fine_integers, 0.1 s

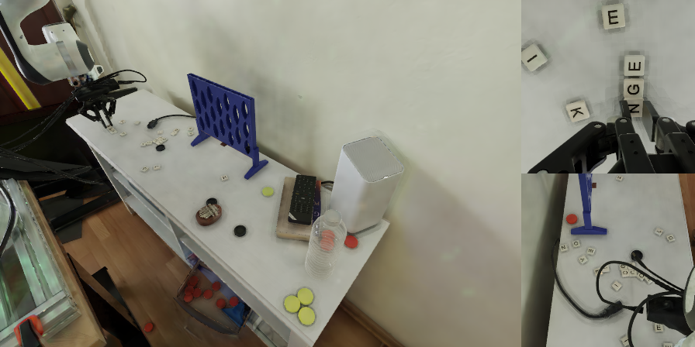R 376 467 21, 1 0 -100, -100 1 -1, 17. Camera 186 -575 569, 50 52 -69, 70 -71 -3
37640,46708,2107,-22082,22251,-55,1675

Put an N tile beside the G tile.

37662,47037,1685,-22073,22303,6,0
